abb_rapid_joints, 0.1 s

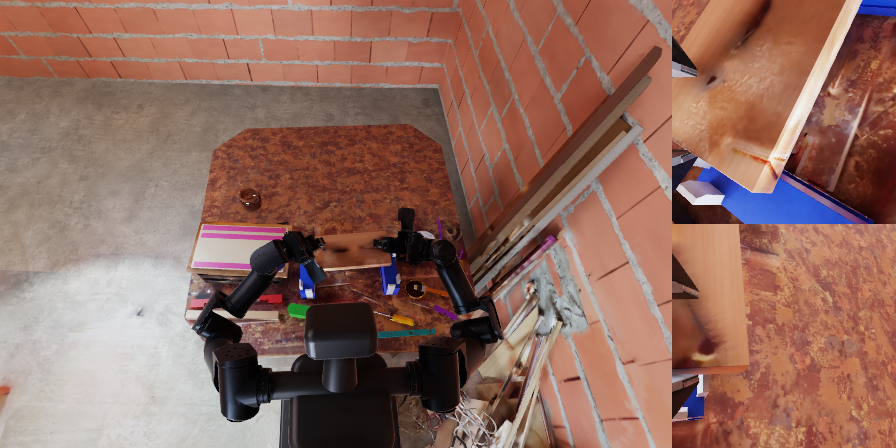R joints -26 -37 15 -103 -121 63 -67, 487 -179 158, 49 33 -81, 5 -93 -35, 58. L joints -34 29 -37 -109 -55 -20 -88, 483 71 155, 42 -22 -88, -35 86 -37, 55. Camera -90 4 1328, 49 -1 -87, -4 -100 -1
T_ROB_R: MoveAbsJ [-26.2,-36.6,14.8,-103.4,-121.3,63.2,-67.5], vmax, fine, tool0;
T_ROB_R: g_MoveTo 57.7;
T_ROB_L: MoveAbsJ [-33.6,28.6,-37.1,-108.7,-54.9,-20.1,-88.0], vmax, fine, tool0;
T_ROB_L: g_MoveTo 55.5;

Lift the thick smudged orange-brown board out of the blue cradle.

T_ROB_R: MoveAbsJ [-29.1,-35.2,15.8,-100.2,-120.3,64.4,-65.5], vmax, fine, tool0;
T_ROB_R: g_MoveTo 56.2;
T_ROB_L: MoveAbsJ [-37.4,28.3,-39.8,-105.5,-53.6,-19.9,-85.4], vmax, fine, tool0;
T_ROB_L: g_MoveTo 54.4;
